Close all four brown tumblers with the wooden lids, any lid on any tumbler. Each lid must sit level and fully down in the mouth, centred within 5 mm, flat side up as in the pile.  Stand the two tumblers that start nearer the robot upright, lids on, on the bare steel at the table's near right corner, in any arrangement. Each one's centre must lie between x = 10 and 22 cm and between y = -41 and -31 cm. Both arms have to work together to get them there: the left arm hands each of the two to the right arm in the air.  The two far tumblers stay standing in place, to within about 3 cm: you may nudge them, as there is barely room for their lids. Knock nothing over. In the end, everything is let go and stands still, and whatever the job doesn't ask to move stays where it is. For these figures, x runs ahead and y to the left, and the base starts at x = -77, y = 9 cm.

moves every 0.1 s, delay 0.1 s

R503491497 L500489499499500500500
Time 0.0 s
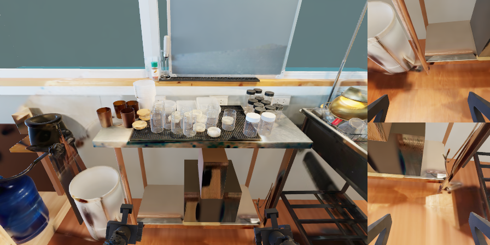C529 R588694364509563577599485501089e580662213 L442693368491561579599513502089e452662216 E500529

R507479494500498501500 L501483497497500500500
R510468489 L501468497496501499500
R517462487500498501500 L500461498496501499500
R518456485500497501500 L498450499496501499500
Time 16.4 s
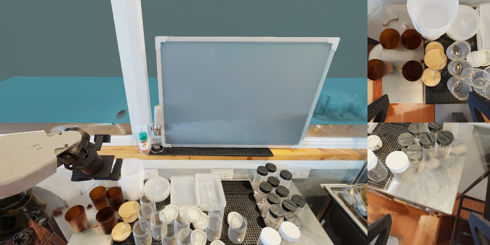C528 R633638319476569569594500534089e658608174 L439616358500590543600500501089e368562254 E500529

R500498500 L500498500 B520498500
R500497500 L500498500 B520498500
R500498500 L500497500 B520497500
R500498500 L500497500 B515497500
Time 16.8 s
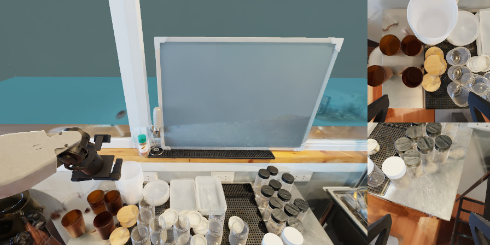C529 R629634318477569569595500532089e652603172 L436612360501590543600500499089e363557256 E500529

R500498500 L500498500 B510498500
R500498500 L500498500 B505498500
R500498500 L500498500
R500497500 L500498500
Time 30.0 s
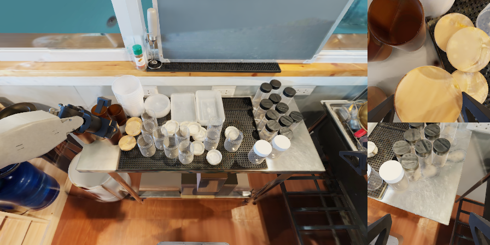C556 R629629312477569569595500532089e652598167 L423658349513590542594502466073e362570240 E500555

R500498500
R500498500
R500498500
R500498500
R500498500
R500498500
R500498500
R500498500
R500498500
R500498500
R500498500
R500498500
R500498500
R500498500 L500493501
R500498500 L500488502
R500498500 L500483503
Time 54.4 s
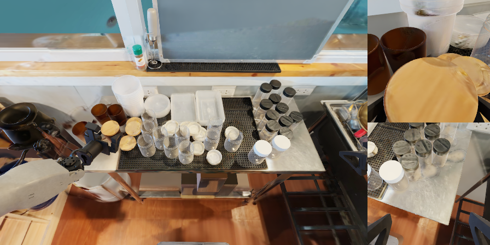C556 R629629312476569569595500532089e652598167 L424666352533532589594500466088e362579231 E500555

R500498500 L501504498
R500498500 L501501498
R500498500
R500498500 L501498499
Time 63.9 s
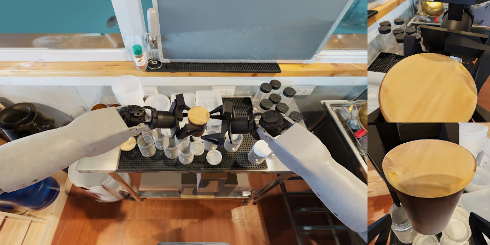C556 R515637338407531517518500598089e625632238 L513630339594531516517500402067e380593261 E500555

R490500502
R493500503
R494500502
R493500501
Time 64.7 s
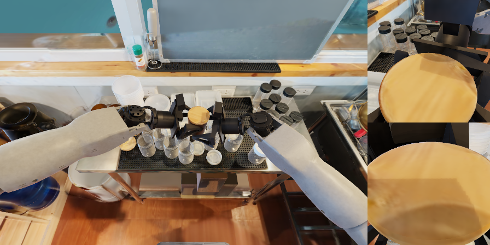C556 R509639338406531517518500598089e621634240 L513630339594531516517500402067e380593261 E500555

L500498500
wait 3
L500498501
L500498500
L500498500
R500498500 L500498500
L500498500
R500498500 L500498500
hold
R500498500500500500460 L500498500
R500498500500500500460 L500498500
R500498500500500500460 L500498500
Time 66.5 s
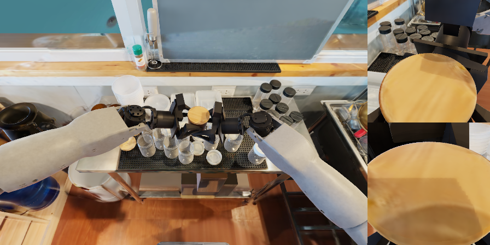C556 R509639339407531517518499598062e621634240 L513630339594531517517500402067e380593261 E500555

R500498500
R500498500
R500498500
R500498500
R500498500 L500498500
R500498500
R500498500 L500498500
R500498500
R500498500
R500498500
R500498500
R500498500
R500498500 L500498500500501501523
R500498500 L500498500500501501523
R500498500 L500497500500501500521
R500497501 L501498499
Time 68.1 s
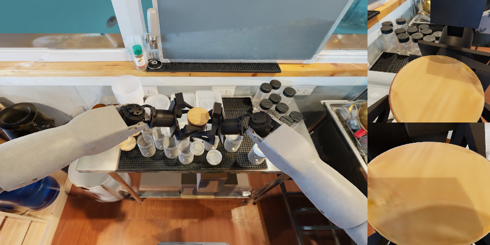C556 R509640338407532517518500598062e621634240 L513630340594531517517501401088e380593262 E500555

R500497500
R500497500 L501498499
R500497500 L501498500
R508497499 L496497499
R516497497 L492495498
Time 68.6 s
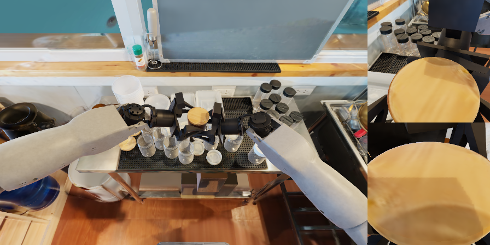C556 R509640338407532517518500598062e621634240 L513630340594531516517501401088e380593261 E500555

R525498497500501500490 L485494498
R530501497499503500490 L481494498
R530502497499504500490 L479493499
R529502496499504500490 L480493499
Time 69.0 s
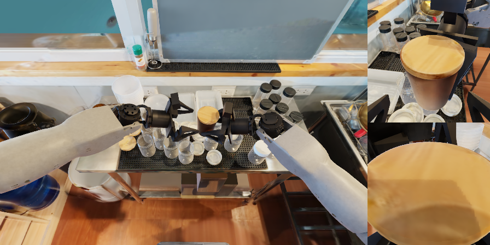C556 R518639339407532520521499598062e626632236 L509629338594531515516500401088e378591259 E500555

R529502497500505500490 L480495499500498501500
R530501498500506500490 L480497500500497502500
R529501497499505500490 L479499501499497503500
R529502496499505500490 L479500502499497504500
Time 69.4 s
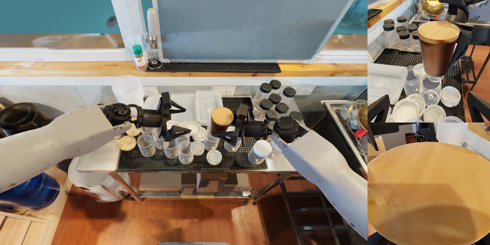C556 R531640338409531528529499596062e633629228 L501627338593532517518500402088e373587255 E500555

R529501498499506500490 L479501503499496505500
R529502498499506500490 L479501503500496504500
R528503497499505500490 L479501504500496504500
R528502497499505500490 L479501505500496505500
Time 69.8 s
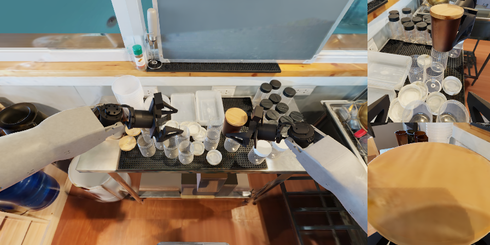C556 R541640338411531534536499593062e638627222 L495629338591537520522499402088e371585252 E500555

R529502498499506500490 L480502504499496505500
R529502499500506500490 L480501504500496505500e494495490
R529503498500506500490 L480502505499496505500e495495489
R529503498499506500490 L480505503499496505500
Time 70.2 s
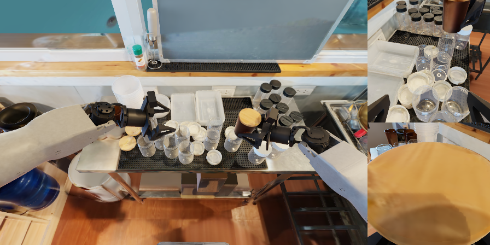C556 R554641339415531543545499589062e643623215 L487628341587543525527502404088e368582249 E500555

R529503498499506500490 L480510500498496505500
R528502499499506500490e505494482 L480508502498495505500
R528503499499507500490e504495482 L480505503498495505500
R528504498499507500490 L480504503498496505500
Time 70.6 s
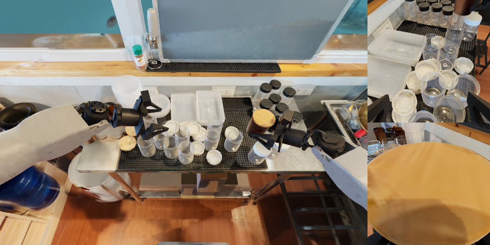C556 R565642339419531550552499585062e645621210 L482632342583548528532500405088e367581246 E500555

R527506497499507500490 L480504503499496505500
R528504498499507500490 L480505504499495505500
R529503500499507500490 L480505503498495505500
R529504500499507500490 L480505503498496505500
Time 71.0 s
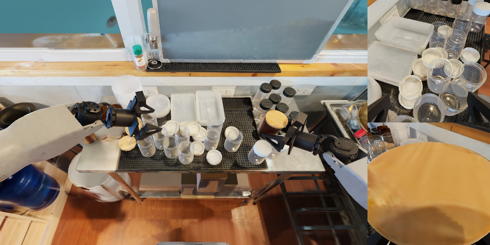C556 R577644339425532558561499579062e647619203 L474634343578555531537500407088e365578244 E500555

R529504500499507500490 L480504503498496505500
R529503500499507500490 L479504505499496505500
R528505499499507500490 L479503505499495505500
R529505500500508501490e497499486 L479504505498495505500
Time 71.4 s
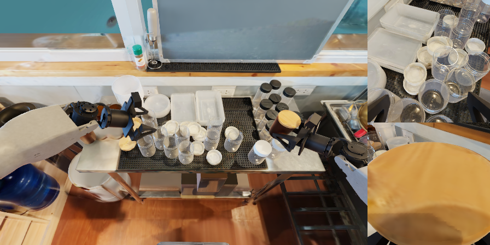C556 R587644340431532565568499573062e648617199 L469636343574559533541500409088e364577242 E500555

R529505501499508501490e495501487 L479504504498496505500
R528506501499508501490 L480504505498496505500
R526508500499508501490 L479504505498495505500
R527507501499508500490 L479504505498495505500
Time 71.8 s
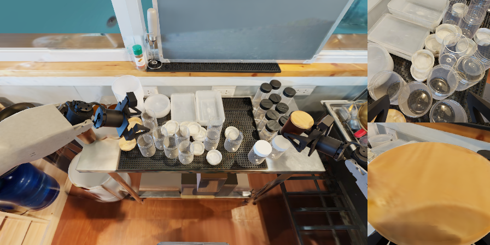C556 R601647341439532573576499564062e647617194 L462639345568565535546500411088e363575241 E500555

R528507502499508500490 L479504505498496504500
R528508503500509501490 L479504505498496504500
R527509504500509501490 L479504505498495505500
R525511504500509501490 L480504504498495505500
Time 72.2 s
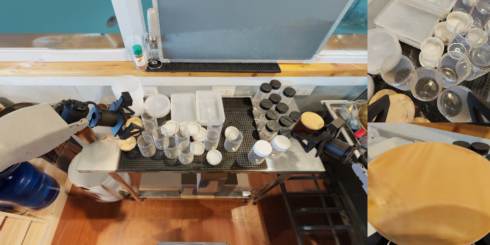C556 R611649342447532579583499556062e646618192 L456641346563569536550499413088e363575240 E500555

R523514505499509501490 L480504504498496505500
R524514506500509501490 L479505505498496504500e499500496
R520518508500509500490 L479505505498495504500e500501496
R517519510500509500490 L480509503497495504500
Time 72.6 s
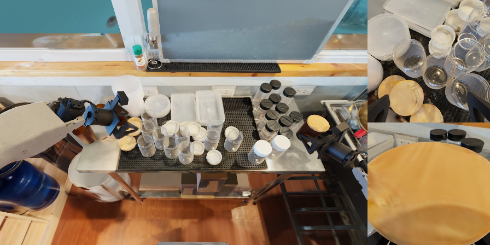C556 R620656344457532584589500545062e643621191 L449642348557573538555501416088e362574239 E500555

R513519512500509500490 L482514499496496505500
R510521511501508501490e481516507 L482511502497496505500
R510522510501507501490e481516507 L483509505498496504500
R508521509500506501490 L485509505498496503500
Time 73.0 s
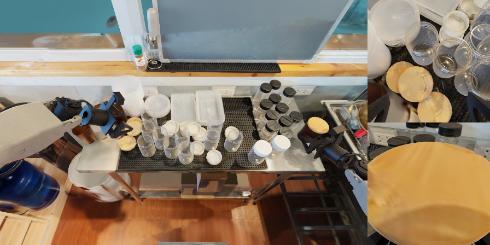C556 R627664348468532589594499534062e638626192 L443647349551578537559500419088e362575239 E500555

R504513505500504500490 L489507503498498503500
R501510503 L493508502498498502500
R500508503 L493509503498498502500
R501508503 L493508503499498502500
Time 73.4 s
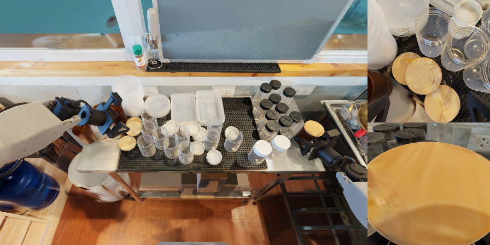C556 R628672349472532591596500530062e634630194 L439650351547580537562500422088e363575239 E500555

R500507501 L496508502
R498507500 L498508502
R498506501 L499509501
R499503501 L499507501499499501500
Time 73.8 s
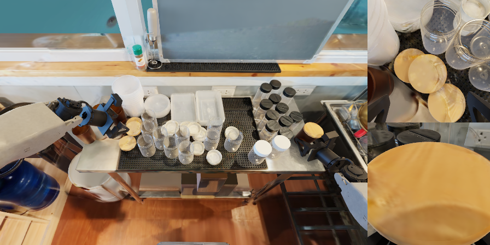C556 R629675349473532591596499529062e633630195 L438653352545581537563500423088e363577240 E500555

R499502501 L500506501
R498504501 L501506502
R497504500 L501507501
R497504499 L500505500
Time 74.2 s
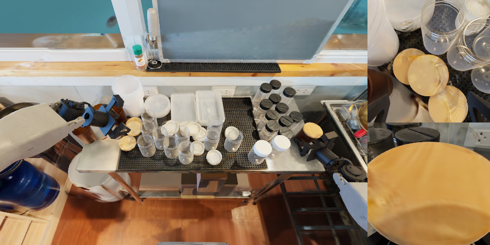C556 R629676350473530591596499529062e633631196 L438656352545581537564500423088e364578241 E500555

R497503499 L499502499
R497503499 L498500500
R497503499 L498500500
R498503498 L498500500
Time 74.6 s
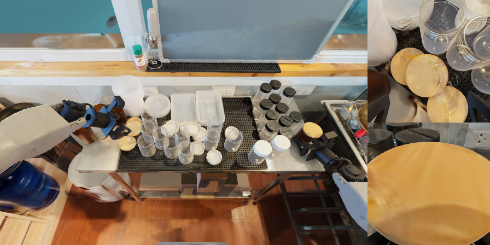C556 R629676350473530591596499529062e632631196 L439656352545581537564500423088e364578242 E500555

R498502498 L498500500
R498501499
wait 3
L500498500
L500498500
L500498500
R500500499499500501523 L501502501500500500493
R500500499499500500523 L503506502500500500493
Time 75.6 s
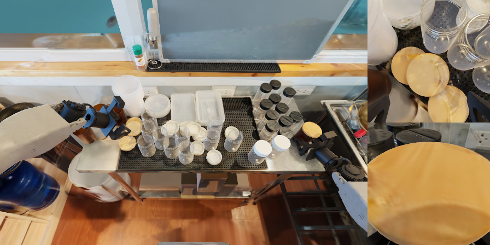C556 R629676351473530591596499529062e632631196 L438657352544582537564500423085e365579242 E500555

R500499499500500500521 L505511504500500500495
R503491502 L508513504
R506487495 L508513504
R507485486 L508512504
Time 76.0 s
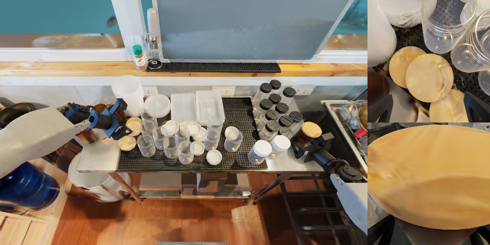C556 R628678349472532591596500530082e632631194 L440662354544582537564500423080e366582244 E500555

R509487479 L507512505
R508490476 L508512505
R509488477 L508511505
R508486478 L508510504
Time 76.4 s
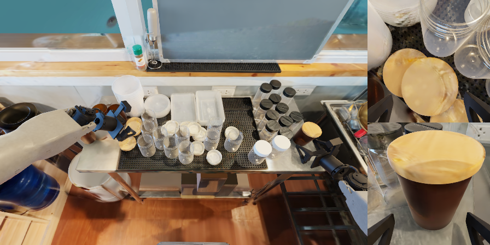C556 R630675341473532591596500529082e634628188 L441667356544582537564500423080e368585246 E500555

R505489487 L505505503
R503488490 L504503502
R502485491 L503501502
R503483491 L503502502
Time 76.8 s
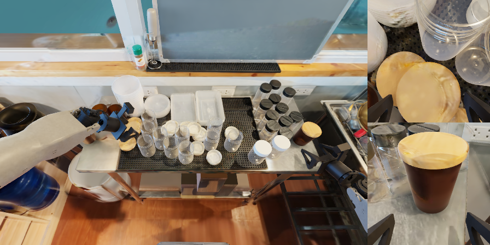C556 R632671335472531591596499529082e635625182 L443670357544582537564500423080e370587248 E500555

R504488493 L503501500
R502491494 L502500500
R502489496 L501498500
R503488496 L501498501
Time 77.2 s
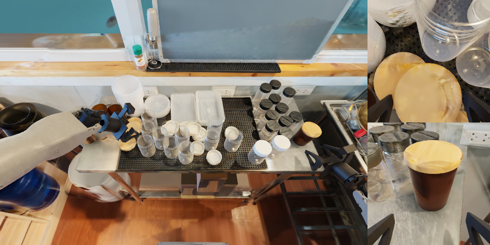C556 R633669333473532591596499529082e636623179 L443671357544582537564500423080e370587248 E500555

R503488496 L501498501
R502489496 L502498500
R501491497 L502497500
R501492499 L501497500
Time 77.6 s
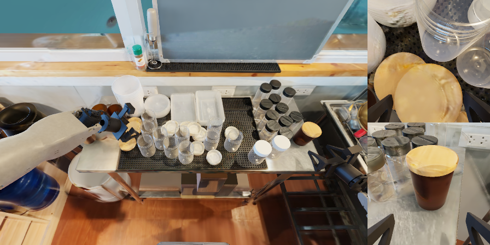C556 R634667331473532591596499529082e637622177 L443671357544582537564500423080e370587248 E500555

R501494500 L500498500
R501494501 L500498500
R501494502 L501498500
R501494502 L501498500
R501494502 L500498500
R501494501 L500498500
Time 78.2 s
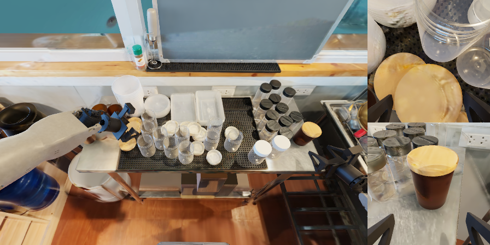C556 R634666330473532591596499529082e637621176 L443671357544582537564500423080e370587248 E500555

R501495501 L500498500
R500497501 L500498500
L500498500
L500498500
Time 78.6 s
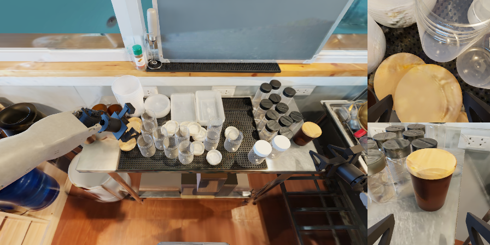C556 R634665331473531591596499529082e637621176 L443671357544582537564500423080e370587248 E500555

L500498500
L500498500
L500498500
R500498500 L500498500
R500498500
L500498500
R500498500 L500498500
hold
R500498500 L499498500501500500460
R500498500 L500498500501500500460
L500498500500500500460
R500498500 L499498500500500500460
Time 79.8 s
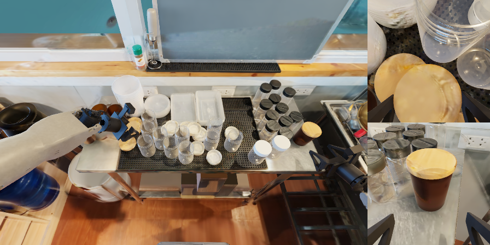C556 R634665331473531591596499529082e637621176 L443671357544581538564501423073e370587248 E500555

L499498500500500500460
L499491501
L500484503
L494478501
R500498500 L489472499
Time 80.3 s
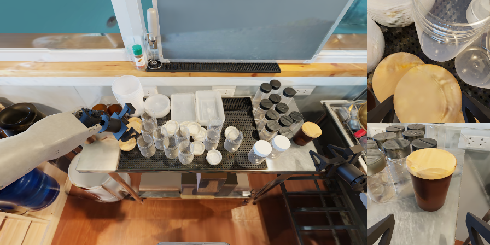C556 R634665331473531591596499529082e637621176 L444670356544582536564500423073e370587248 E500555

R500498500 L480467498501501500490
R500498500 L476466497
R500498500 L474470500
R500498500 L475474503501501500490
